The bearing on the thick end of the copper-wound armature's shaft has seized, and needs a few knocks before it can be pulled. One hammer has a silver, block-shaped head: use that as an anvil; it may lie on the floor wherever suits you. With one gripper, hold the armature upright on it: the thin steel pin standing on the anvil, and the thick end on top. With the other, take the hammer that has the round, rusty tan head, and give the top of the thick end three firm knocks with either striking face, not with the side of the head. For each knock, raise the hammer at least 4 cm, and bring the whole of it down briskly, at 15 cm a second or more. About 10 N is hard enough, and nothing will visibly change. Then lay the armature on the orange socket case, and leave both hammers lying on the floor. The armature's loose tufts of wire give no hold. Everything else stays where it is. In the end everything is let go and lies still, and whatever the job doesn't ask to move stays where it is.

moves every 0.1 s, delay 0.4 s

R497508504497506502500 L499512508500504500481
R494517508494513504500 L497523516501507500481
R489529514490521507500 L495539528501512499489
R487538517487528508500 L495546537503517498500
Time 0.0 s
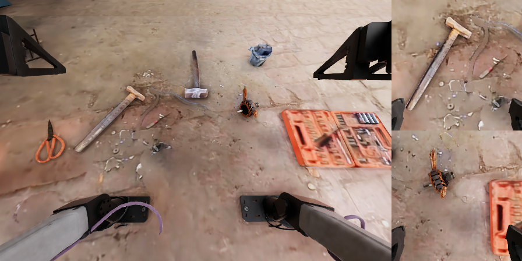C568 R571540295499589546600502498090 L425536292499586551600502498090

R488541519486533509500 L495549545505520498500
R489541519487536509500 L497548548507522498500
R489540518487538508500 L497545549509523499500
R488540517487538508500 L497544549510523499500
R487539517486538508500 L497544549510523498500
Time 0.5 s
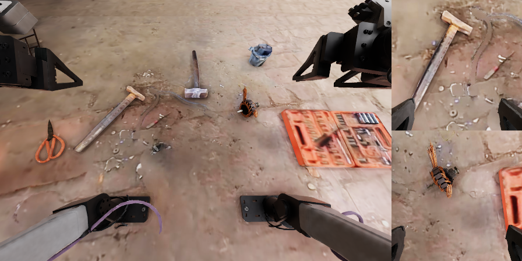C568 R566548299500593536598508480090 L422551298505588547600500490071

R487537518487537508500 L497545548510523498500
R486534519487537508500 L498542544509522498500
R484533519488537509500 L499538539509520498500
R483530516488534509500 L501528532508517498500
R484528513489531509500 L501518528508514498500
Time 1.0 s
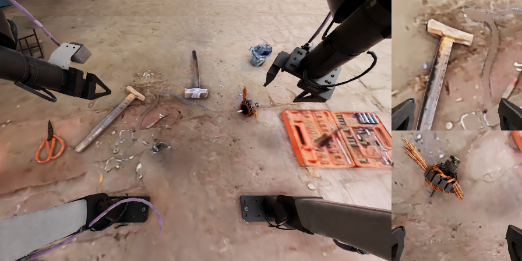C568 R561566307501599515579508440090 L418573314518587545595497468071

R485521510490525507500 L501504521508510499500
R487516507492521506500 L501494516507507499500
R490508503494513504500 L502491510506505498500
R493503498496508502500 L503492508504504498500
R495499497497504501500 L503494506503503498500
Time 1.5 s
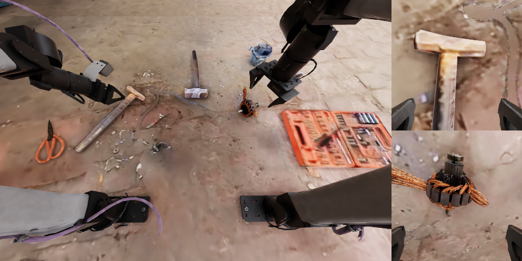C568 R556581317494600500545502411090 L417591325528586543587497450071

R496498497497502501500 L503494505503503498500
R496499497 L503494505503503498500
R497499497 L503495505502503497500
R497500496497500500500 L503495505502502497500
R497500496497499500500 L503495505502502497500
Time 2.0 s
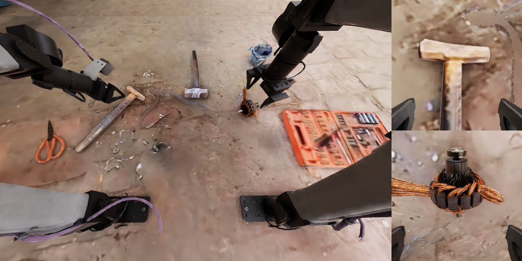C568 R554584318491600498534501406090 L416590327528585545586499448071

R498500496497499500500 L503495504502502497500
R498500496497499500500 L503495504502502497500
R497500496497499500500 L503495504502502497500
R497500496497499500500 L503495504502502497500
R498500496497499500500 L503495504502502497500
R498500496497499500500 L503496503502502498500
R497500496497499500500 L502498502
R497500496497499500500
R497500496497499500500
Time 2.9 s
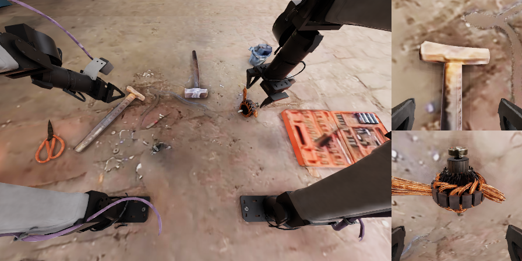C568 R554583319490600498534502406090 L417589327529584546585499448071

R498500496497499500500
R498500496497499500500
R498500496497499500500
R498500495497499500500
R498500495497500500500
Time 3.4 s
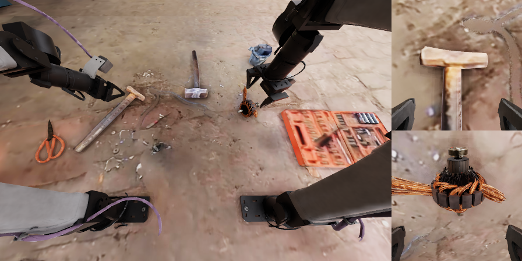C568 R554583319490600498534502406090 L417589328531583547585499447071

R498500495497500500500
R500511497497499500500 L499512502
R503522499497499500500 L498524504
R504532499496499500500 L497538506499501500500
R504537497496499500500 L498544505
R503531498497498500500 L499538502
R503527499 L500531500
R503525499 L500523501
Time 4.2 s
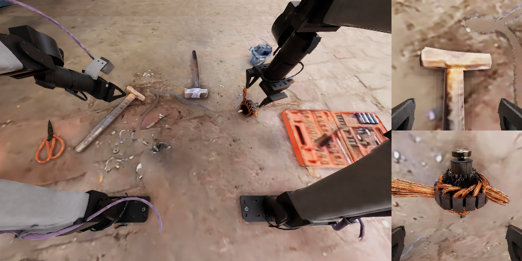C568 R554585319490600499534502406090 L416592329531583547584499446071

R503525497 L500520500
R503523496 L501520498
R503520497 L501519496
R503517496 L502517495
R503516495 L502516495
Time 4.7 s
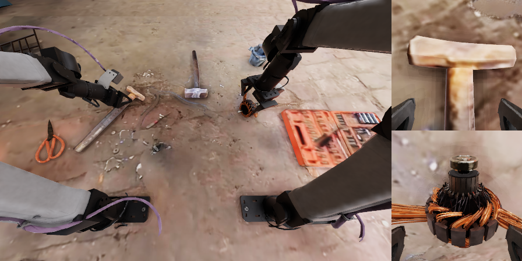C568 R554596320490599498535501406090 L416604331532583546584498446071

R503513495 L502513495
R503513495 L502513495
R502514495 L502514494
R502515495 L503515493
R502513495 L503513493
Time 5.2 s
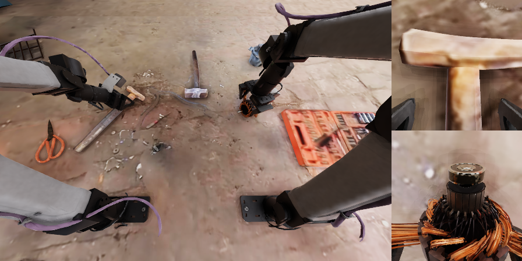C568 R554601320490600498535501406090 L415609332531583547584499446071

R502510495 L503511493
R502507495497500500460 L503510492498500499460
R502506494497500500460 L503510492498500499460
R501505500500500500460 L503510491498500499460
R500505500500499500460 L501510492497500500468
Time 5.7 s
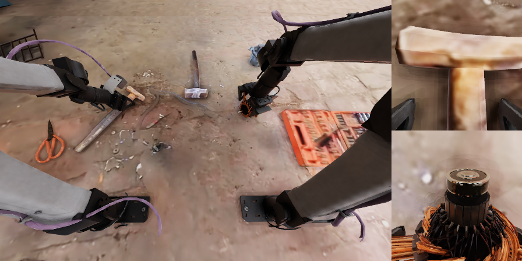C568 R554604320490600498535501406090 L415611332531582547584500445071

R500505500500499500460 L501510492497500501471
R500505500 L501510492497500501472
R500505500 L501510492497500501472
R500505500 L501510492
R500505500 L501510492
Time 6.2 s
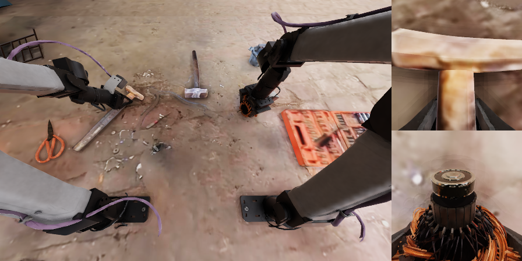C568 R555604318491599495535499406073 L416611332533581548584499445030

R500505500 L501510492
R500505500 L501510492
R500505500 L501510492
R500505500 L501510492
R500505500 L501510492
R500505500 L501510492
R500505500 L501509492
R500505500 L501510492
R500505500 L501510492
R500505500 L501510492
R500505500 L501510492
R500481502501500501490 L500473507504501501490
R499457505503500501490 L500437522511502501490
R492438510507498501490 L503415521511502501490
R486420514511496501490 L505395521511501501490
R482426515519489501490 L510392523518507507490
R478434513526483500490 L518399522523513511490
R475443513532478500490 L525418520527518516490
R474452519536476500490 L527434519528521519490
R472456528539475500490 L527441522530523521490
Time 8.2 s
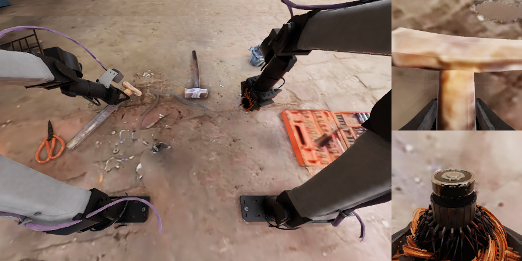C568 R554596323491600500537503407073 L416602334534582546583497444030

R470455537542474501490 L526442525533524522490
R467449543546474501490 L526439529537524522490
R465443546548474502490 L526434532540524522490
R463437546550474503490 L526430533544524519490
R462432547552473503490 L527427535546524516490
